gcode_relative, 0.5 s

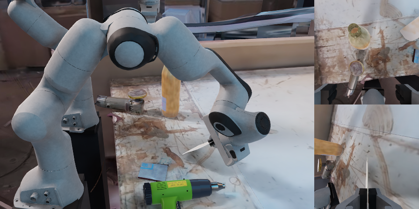R 536 -85 103, -36 64 -68, 41 -55 -73, 2. L 311 266 404, -2 3 -100, -2 -100 -3, 78. Camera 283 -1026 781, 4 88 -48, 100 -5 0

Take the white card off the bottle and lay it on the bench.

T1 G91 G1 X1.3 Y-1.3 Z-4.1 A-0.5 B-0.4 C0.1 S71.2
T2 G91 G1 X20.9 Y5.9 Z-7.3 A-0.7 B-0.8 C12.9 S55.3
